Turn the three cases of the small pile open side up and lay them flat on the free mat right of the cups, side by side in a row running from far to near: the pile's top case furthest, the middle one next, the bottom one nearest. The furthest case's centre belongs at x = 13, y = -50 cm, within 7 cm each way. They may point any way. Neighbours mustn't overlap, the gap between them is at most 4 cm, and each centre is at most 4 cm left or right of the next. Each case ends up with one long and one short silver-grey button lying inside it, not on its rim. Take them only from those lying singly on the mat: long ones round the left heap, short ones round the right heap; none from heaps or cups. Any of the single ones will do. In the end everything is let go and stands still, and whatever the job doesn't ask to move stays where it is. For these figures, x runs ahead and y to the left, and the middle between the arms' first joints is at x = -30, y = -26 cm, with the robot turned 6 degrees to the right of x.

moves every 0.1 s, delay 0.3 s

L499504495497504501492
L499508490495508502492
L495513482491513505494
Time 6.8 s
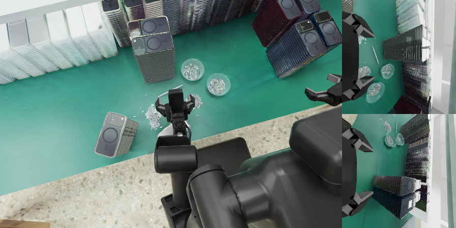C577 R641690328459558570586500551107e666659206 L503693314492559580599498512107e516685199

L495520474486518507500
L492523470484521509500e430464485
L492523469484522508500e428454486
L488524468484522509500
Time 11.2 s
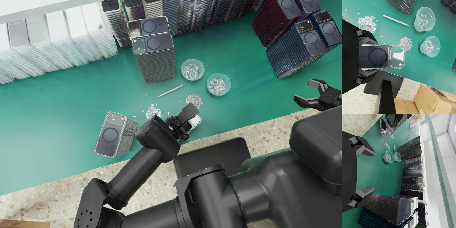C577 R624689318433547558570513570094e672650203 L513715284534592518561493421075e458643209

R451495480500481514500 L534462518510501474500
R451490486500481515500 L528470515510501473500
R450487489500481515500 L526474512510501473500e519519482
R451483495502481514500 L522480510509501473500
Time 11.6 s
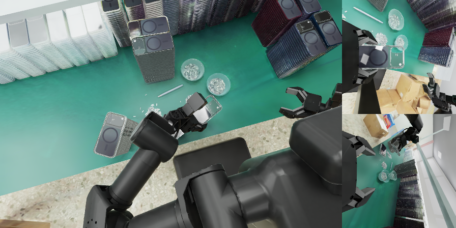C577 R604689308412531536544524587094e679650210 L531696293563572528555484418075e462650205

R451479499502480514500 L522482509508502473500
R451476504501480514500 L519486508507501475500
R451474507501481514500 L518485508508501477500
R452474508502482513500 L514489506507501481500
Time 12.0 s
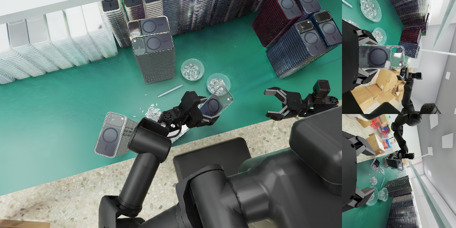C577 R583683303401511509512530595094e680663225 L542684299587537534544477413075e470659199

R454474507502483513500 L512491505505501484500
R458479503501487510500 L508494504503501489500
R462485499501492506500 L505496503503500493500
R469490495501496503500 L502498502502500497500
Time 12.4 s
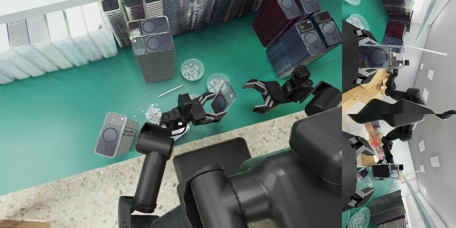C577 R564673305402492482480529594094e672678247 L549678301594505535535475410075e480669198

R475493494
R483496495
R489497497
R494499499
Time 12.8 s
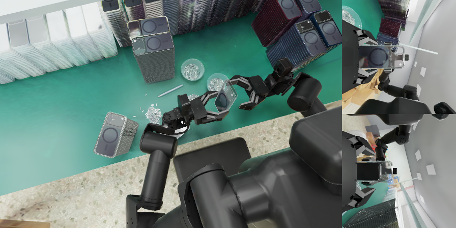C577 R549668304405485472469526592094e660684257 L551677302594495534532475409075e485672199

R497499499
R499500500
hold
hold
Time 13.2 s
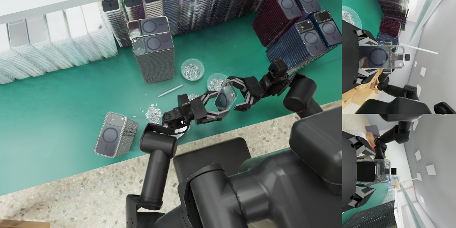C577 R546667303405484472468525591094e658685258 L551677302594495534532475409075e485673199

R500500500500500500475
R500500500500500500475
R500500500500500500482
R500500500500500500494
R500500500500500500494
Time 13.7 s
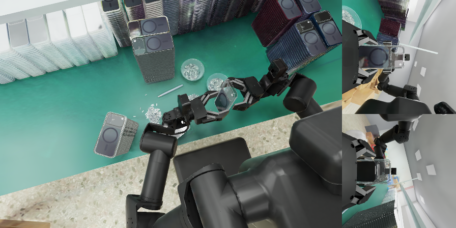C577 R546667303405484472469525591075e658685258 L551677302594495534532475409075e485673199

R500500500500500500494
R500500500500500500504
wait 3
L500500500500500500521
L500500500500500500521
L500500500500500500515
hold
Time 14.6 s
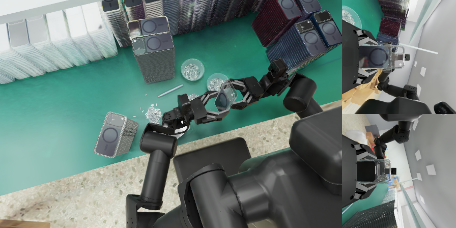C577 R546667303405484472469525591075e658685258 L551677302594495534532475409077e485673199

hold
hold
hold
R510502503 L493500498499500502500
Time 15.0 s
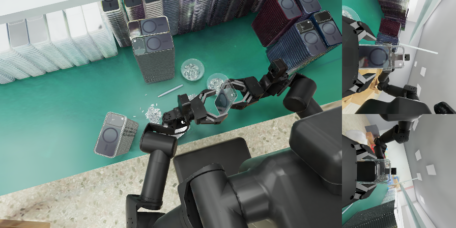C577 R546667303405484472469525591075e659685258 L551677302594495534532475409095e484672199

R521504507500499499500 L486500495498500504500
R529515517506499488500 L483506494496499512500
R531523524511498479500 L484513493493498519500
R525520526514496475500 L485514492492498523500
R517520525514495474500 L485515492492499524500
R513518523515495474500 L485515492492499524500
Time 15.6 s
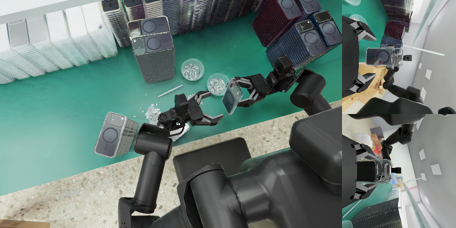C577 R556673309405501469470524592075e665681265 L545680300593513535538474411095e477665198

R512519522515495474500 L485516492492499524500
R514521524515494475500 L482518490492499524500
R515525526514495474500 L479520490492499524500
R517531530514496473500 L475526488492499524500
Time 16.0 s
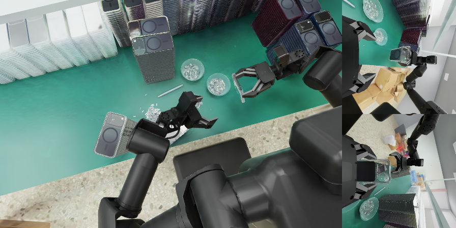C577 R563683319416544467472517594075e672672284 L538688297581549533549477416095e467654200

R518534532514495474500 L471530486492499524500
R521541536513495474500 L467535483492499523500
R523547538513495474500 L465538482493500521500
R525550539511496476500 L464540480493500518500
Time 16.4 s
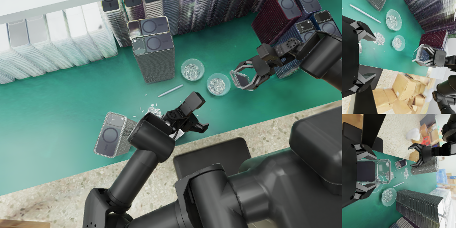C577 R569694329438574474471509595075e671663300 L529698293560575528557485419095e460647205

R523550538510496478500 L464540480493499515500
R522548536509497480500 L468537480494499513500
R520545533508497483500 L471534481495499511500
R517537527506497486500 L477527484495499508500
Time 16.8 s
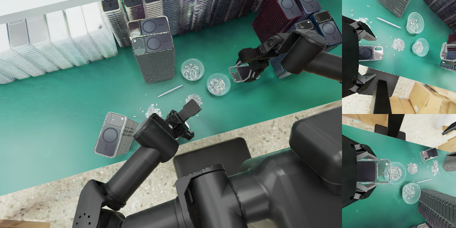C577 R580716348474596489467502594075e664655312 L511716285532593520562496421095e456641209

R514530522505498488500 L482522487496499507500
R509520516504499492500 L488514492498500505500
R506513510502499495500 L493509495498500503500
R503506505 L495505498
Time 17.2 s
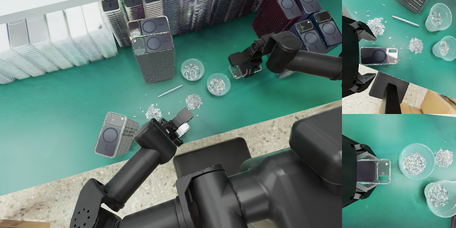C577 R586731358494600497464501593075e657655316 L502726280520597515563499422095e456639209

R501501502
hold
hold
hold
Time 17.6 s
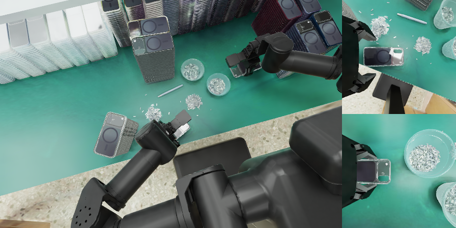C577 R588735362500600499463500593075e653655317 L499730278516598513563500422095e456640209

hold
R501506500 L501507501500500500495
R501511500 L502514502500499500495
R500516499 L505519502
R500518498 L505520503
R500514498 L504516502
R500510498 L503511501
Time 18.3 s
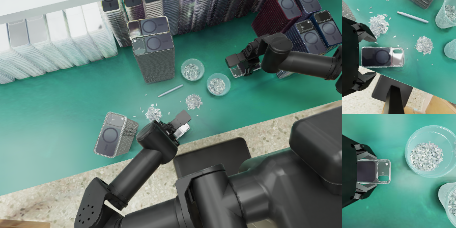C577 R589738362500600500463500593075e653656316 L499733279515598513564500423091e457643209

R499505499 L502505501
R499503499
R500503498
R500503498
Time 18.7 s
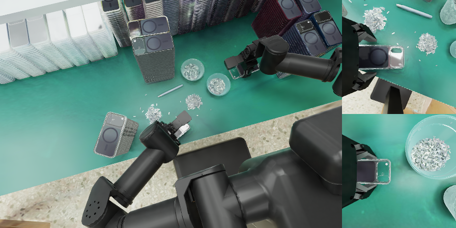C577 R589742362500600500463500593075e651658316 L500739279516598513564500423091e459648210

R500503498
R500503498
R500503498
R500503498
R500503498500500500519 L500500500500499500479
R500503498500500500519 L500500500500499500479
R500502498500500500514 L500500500501500500485
L500500500500500500495
